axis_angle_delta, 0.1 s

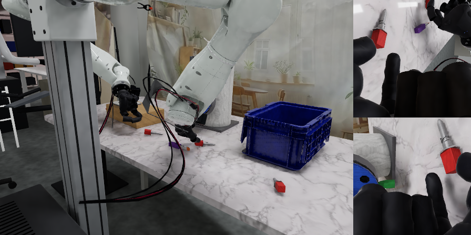R 382 -130 38, 42 -31 -85, -60 -80 -1, 29, tips -17 -137 198, -6 -169 191, -30 -138 94, -13 -136 83, 2 -128 80. L 337 139 70, 50 -46 -74, -68 -73 0, 23, tips -31 151 184, -21 171 180, -29 139 86, -18 136 76, 1 130 70. Camera -291 -662 371, 70 65 -29, 68 -73 0

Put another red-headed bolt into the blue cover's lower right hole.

right position: 0.4 -0.1 -1.7; rotation: 0.52 0.53 -0.67 0.2; gripper: 3.2; thumb: 0.0 0.0 0.0; index: 0.0 0.0 0.0
left position: -0.5 -2.3 -1.8; rotation: 0.01 0.45 0.89 1.1; gripper: 2.9; thumb: -0.1 -0.1 0.1; index: -0.1 0.1 0.1
